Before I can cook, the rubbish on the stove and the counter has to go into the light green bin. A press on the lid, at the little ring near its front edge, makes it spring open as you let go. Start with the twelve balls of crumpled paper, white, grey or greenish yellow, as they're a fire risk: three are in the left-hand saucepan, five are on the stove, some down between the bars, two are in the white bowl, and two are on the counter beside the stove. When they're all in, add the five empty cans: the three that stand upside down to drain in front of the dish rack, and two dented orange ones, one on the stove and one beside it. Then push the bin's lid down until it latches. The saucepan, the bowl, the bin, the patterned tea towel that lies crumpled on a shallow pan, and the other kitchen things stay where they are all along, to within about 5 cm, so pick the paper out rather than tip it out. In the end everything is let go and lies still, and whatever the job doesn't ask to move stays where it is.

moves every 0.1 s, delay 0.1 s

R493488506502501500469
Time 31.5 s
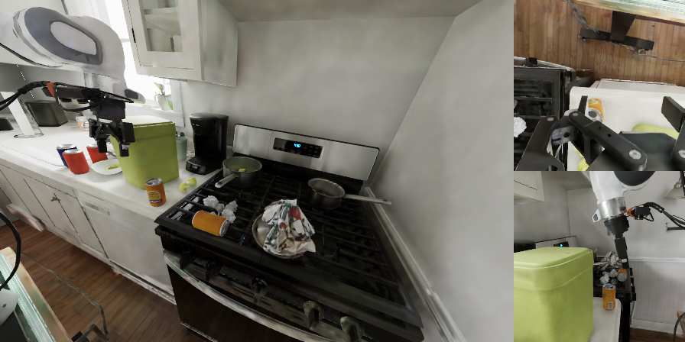C526 R392560363499597475404506528089e346470271

R487476512504502499469
R476456523507504499460
R465440531510506499460
R458429539512508499460
R456426544513509499460
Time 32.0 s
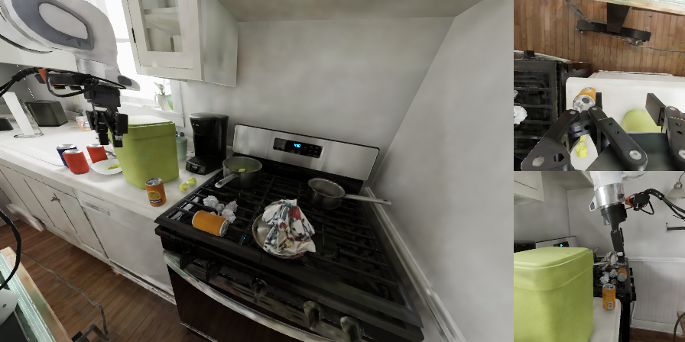C526 R385548371501599484405506532048e345470270

R457432553512509499460
R459439560512509499461
R463450569511509500471
R466458576510509500480
R472467574509508501489
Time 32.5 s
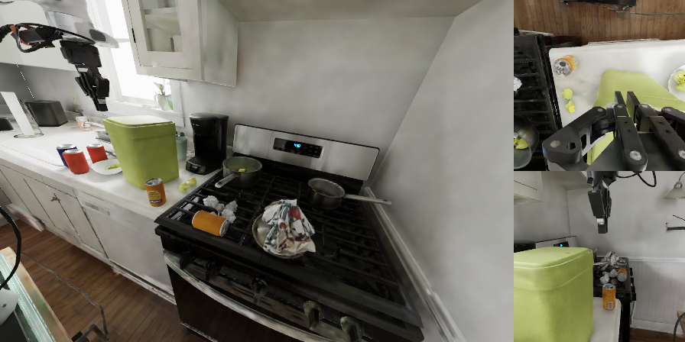C526 R371526391505600501409504541002e344470273

R476473570508507502500
R484482550505505502500
R491488531503504502500
R496492517501502502500
R497493510
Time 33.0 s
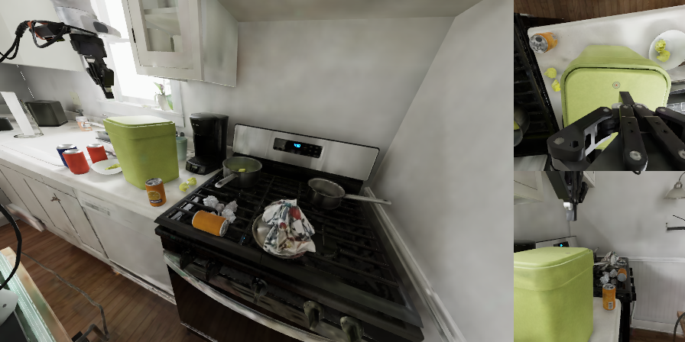C526 R366520407504600507411501546000e347468284

R497494507
R497494505
R497496504
R497498502
R497500500
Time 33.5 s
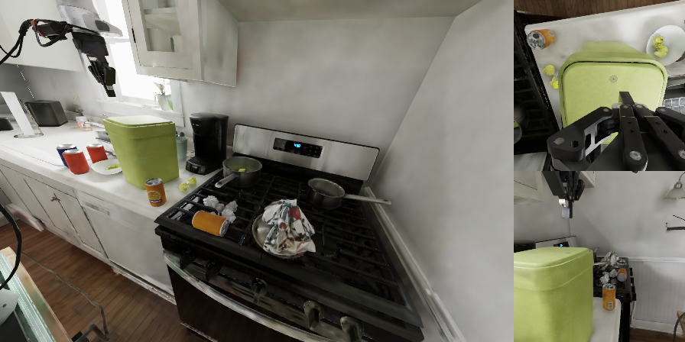C526 R366519409504600508412500547000e348468285

R498500499
hold
hold
hold
hold
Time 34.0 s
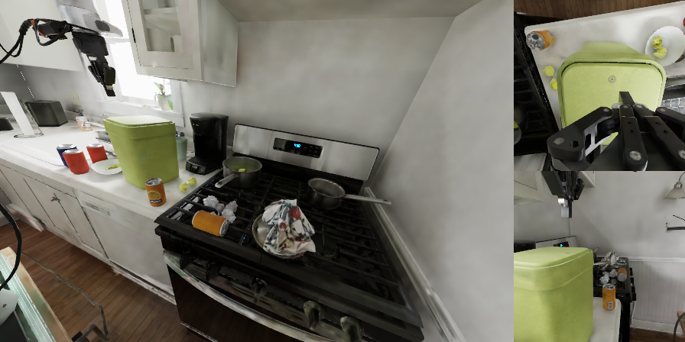C526 R365519409504600507412500547000e348468285

hold
R502517501503501498500
R504533502506502497500
R506544503509502495500
R508549500510503494500
R507544495509502494500
R507538492507502494500
R506530491505501495500
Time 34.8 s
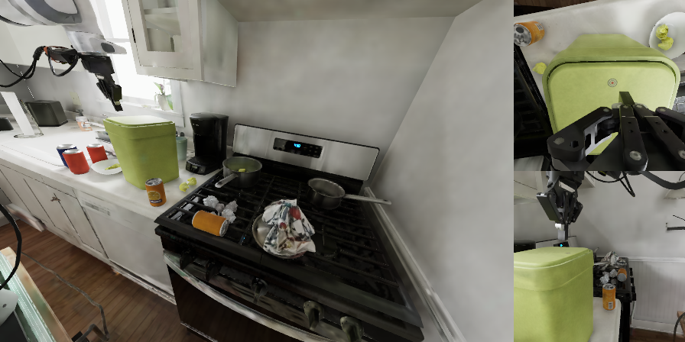C526 R366534412506599515413498549000e347469283

R506525492504500495500
R506527493503500496500
R506530494503500496500
R506524494503500496500
R506520494502500496500
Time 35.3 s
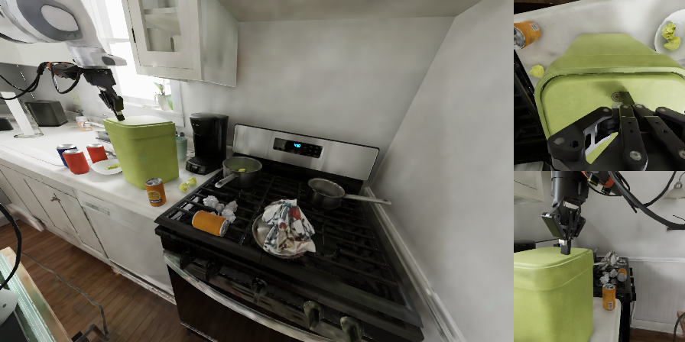C526 R366541412507598517413498550000e346469281

R506520494501499497500
R506520494500499497500
R506520494500499497500
R506520494500499497500
R506520494500499497500
R506520494
R502509496
R499497497
R493490487
R487483476
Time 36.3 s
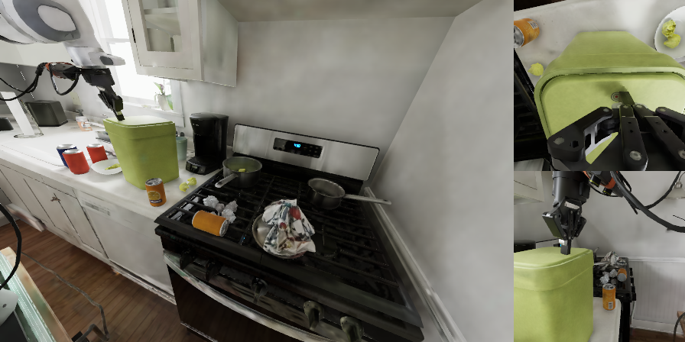C526 R365540412508598518413498550000e345469278

R480479460
R475478448
R482483446
R493491448
R523502452
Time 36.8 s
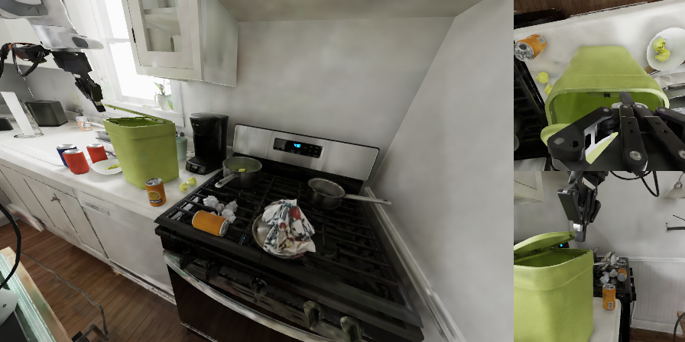C526 R358531398509598517413500549000e342471268

R549510455501499499500
R569516460500497500514
R579519465500495500506
R582520471500494498527
R580521476501494497519
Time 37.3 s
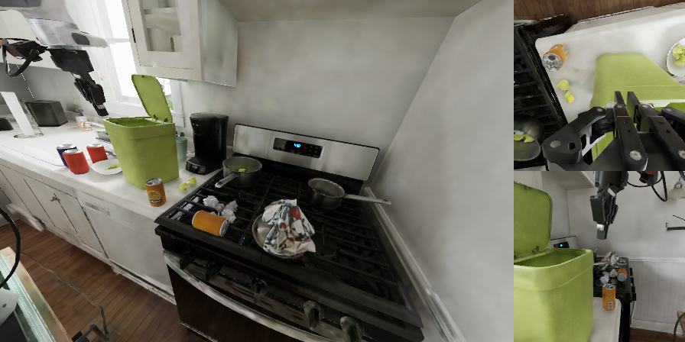C526 R378534386506599516413497550010e341474260

R580521479501494496540
R580521481501494496537
R584521482500494496540
R586522483500493496539
R588523484499493496531
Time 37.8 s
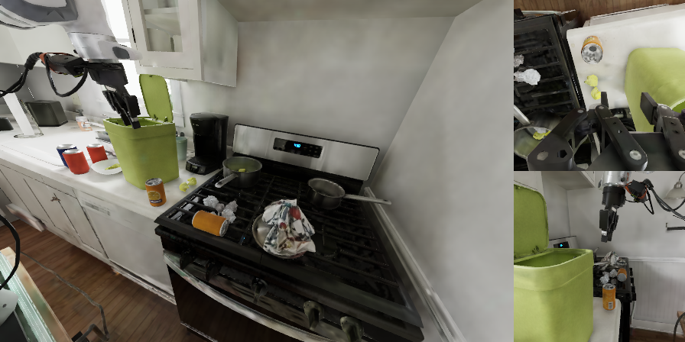C526 R407539378505598517412497548054e345473262

R589522485499493496522
R590519486499493496513
R591518487498493496500
R590517487498494496500
R590517487498494496500
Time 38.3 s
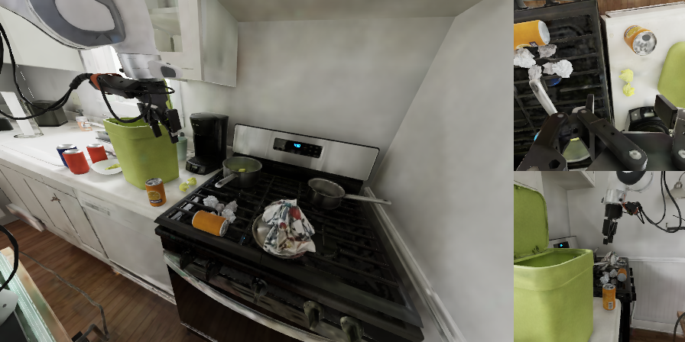C526 R437547372505598518411496545076e353470272

R580515489498494497500
R570514492498494497500
R547509497499495498500
R528505501500495498500
R515501503501495498500
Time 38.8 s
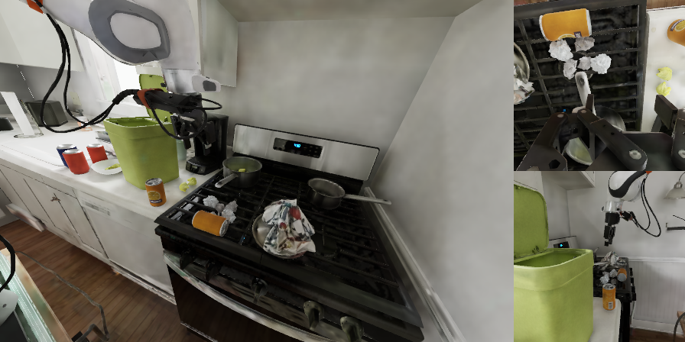C526 R459551368505599514410499543076e361469282

R508499502502496498500
R506498500502496498500
R505499499502496498500
R505500499501497498500
R503501498
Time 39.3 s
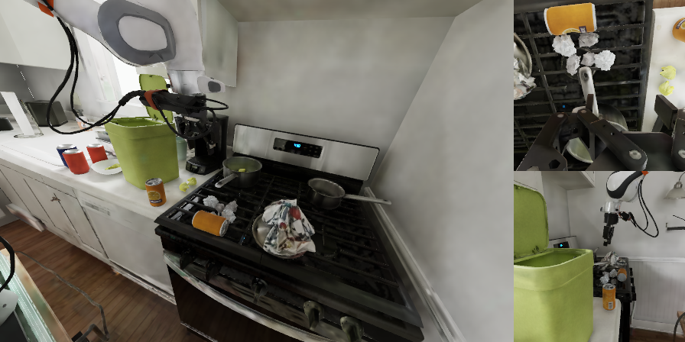C526 R460551369507599515408500540076e363469284

R501501499
hold
R499502500
R499502499
R499502499
R499502499
hold
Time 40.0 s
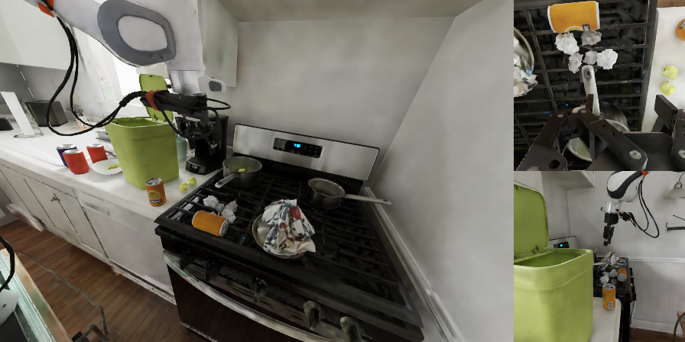C526 R461551369507599516408500539076e363469284

hold
hold
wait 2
R507506495499499501500
R515514489498497501500
R527526482497495502500
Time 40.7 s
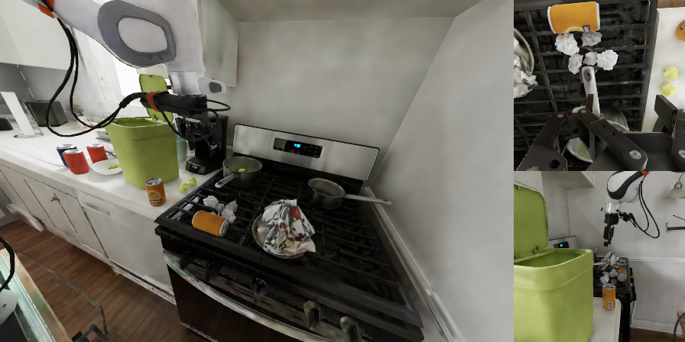C526 R462552367507599515408500538076e364469286

R537535477495493503500
R545544475494492504510
R550549475493491504510
R550551479493491503508
R549553483493491502500
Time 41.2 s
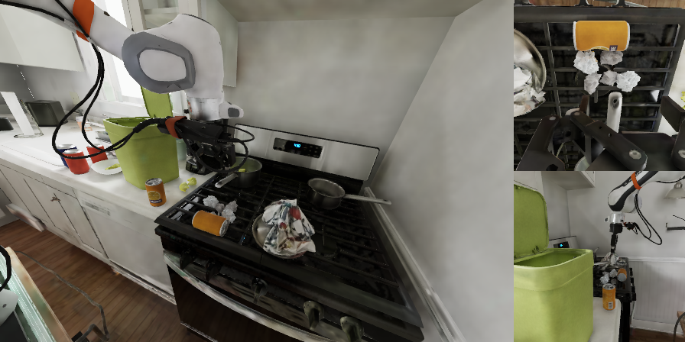C526 R475568355501599510404498529086e371471293

R538548491494493502500
R529543497496495501500
R519526503497497501500
R512512505
R509501506
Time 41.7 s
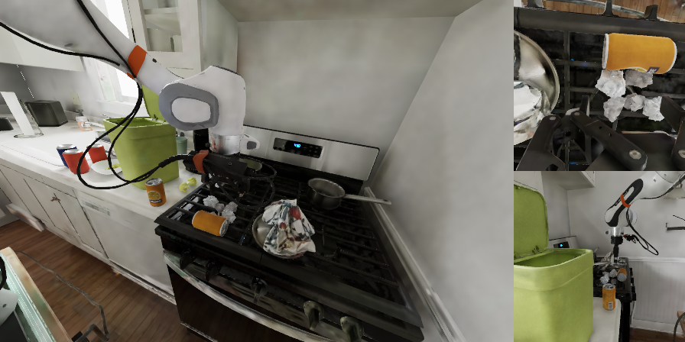C526 R483584351499600505403497524086e380474304

R507496506
R505495506
R504497505
R503498504
R501500502
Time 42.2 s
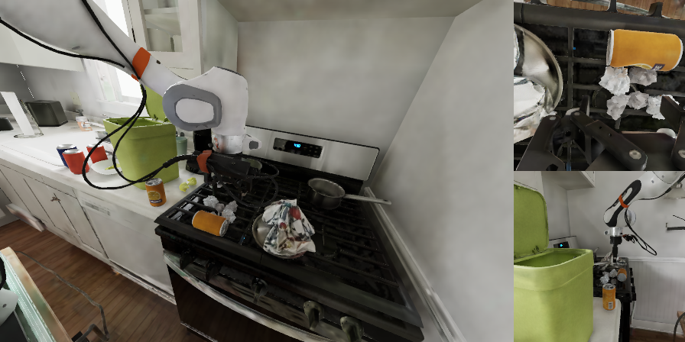C526 R485583352500600506403498523086e381475306

hold
hold
hold
hold
hold
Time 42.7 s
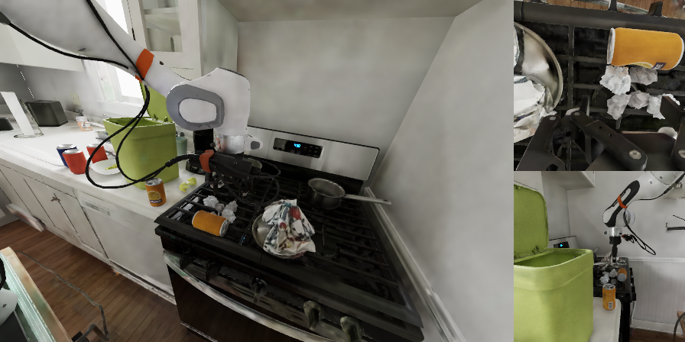C526 R485583353499600505403497523086e382476307

hold
R499514501
R498529502501500499500
R498541502
R499547502
R499545502
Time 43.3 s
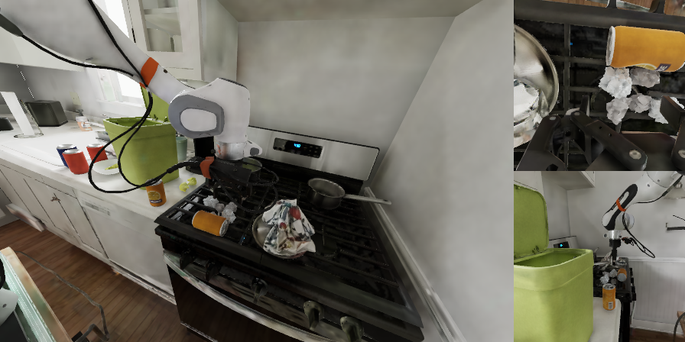C526 R484591353498600505403496523086e383477309

R499539502
R500532502501500497500
R500526501501500497500
R499520501501500497500
R499516500
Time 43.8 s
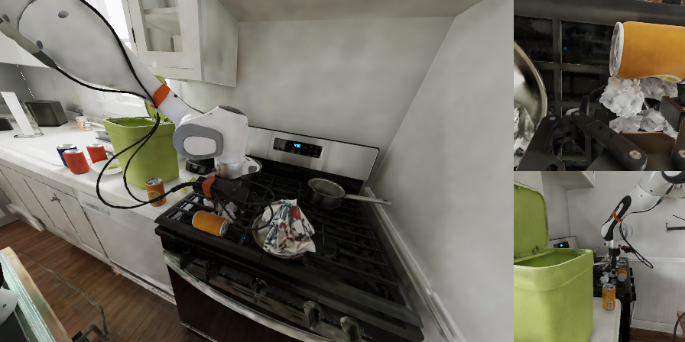C526 R485603354498600504403497523086e387480314

R499510500
R499506500
R499503500502500498460
R498502500502500498460
R497502500501500498460
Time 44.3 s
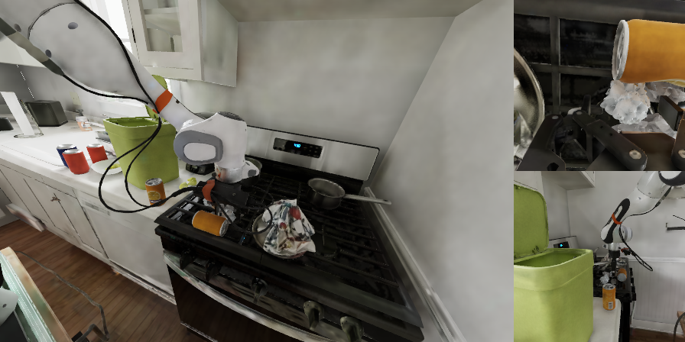C526 R485606354499600505403498523073e388481315

R497501500501500499460
R497499500501500500460
R497497500501500500460
R497496500500500500460
R498497500500500500460
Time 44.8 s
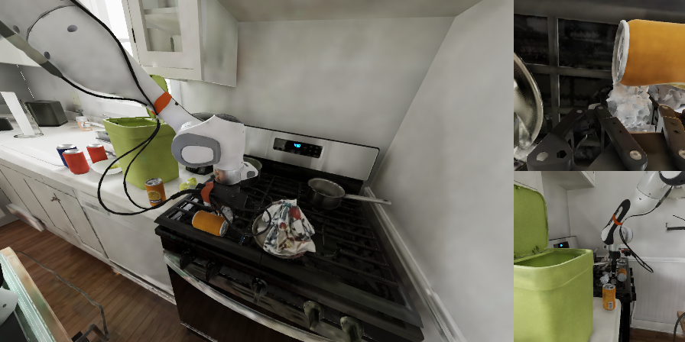C526 R485606354500600506403499523047e388481315

R499498500500500500460
hold
hold
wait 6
R499489498
R497478497
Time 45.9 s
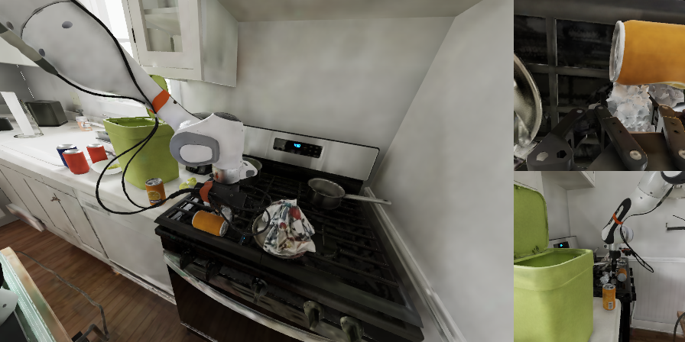C526 R484606354500600506403499523047e386480313

R492467496
R486460494
R474453492500503501490
R463448491500504500490
R449445493500505500490
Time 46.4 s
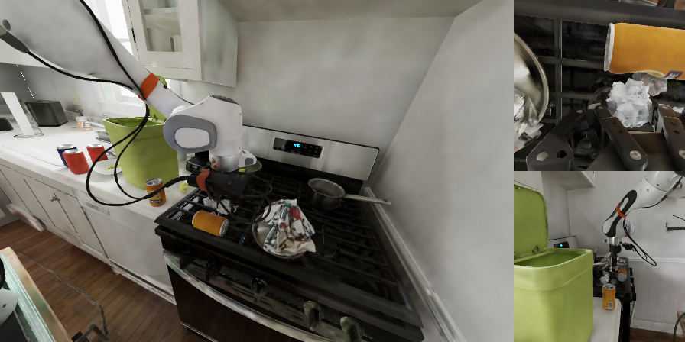C526 R481593354501600507402500522047e380475305

R439443496501505500490
R430444504501506500490
R426446510501506500490
R424448521501507499490
R426450528501507499490
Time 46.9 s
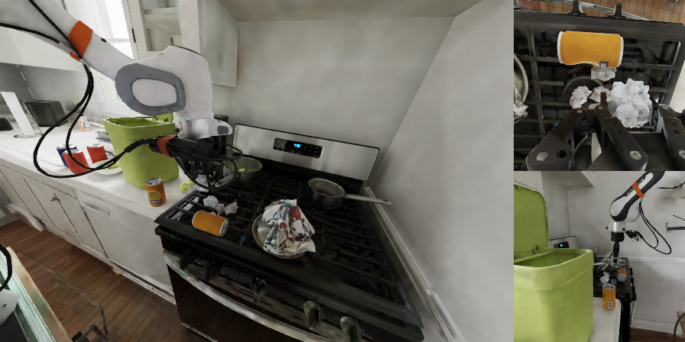C526 R459572358502600508404500527047e365469287

R429452534501507499490
R433453537500507499490
R436454539499508498490
R438455540499508498490
R440455541499508498490
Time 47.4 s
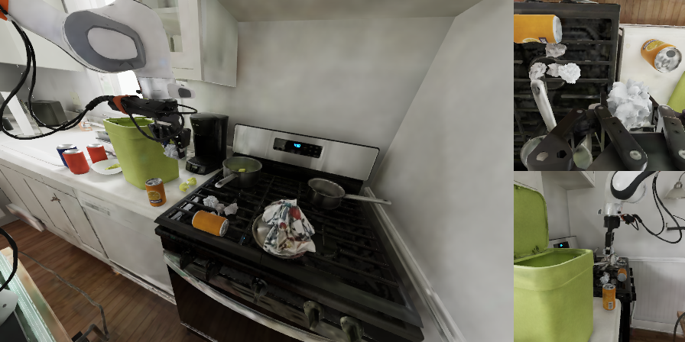C526 R432554375504599511405501532047e354469276

R443453543499508498490
R443453545499509499490
R443453547499509499490
R443458548499509500490
R443463550499508501490
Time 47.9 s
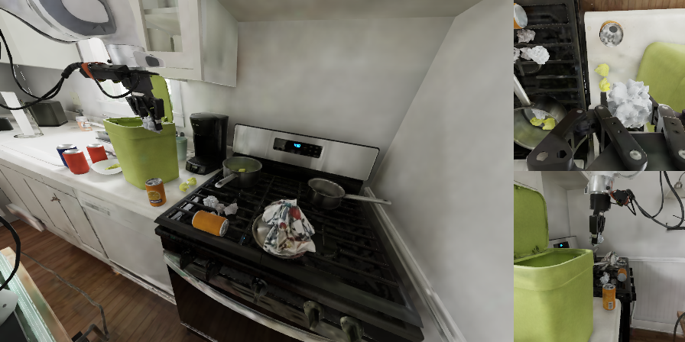C526 R408537391510599512408504538047e350469275

R444476551499508502490
R445487552499508502490
R449506549499508503490
R451520546499508503490
R457539541499508503490
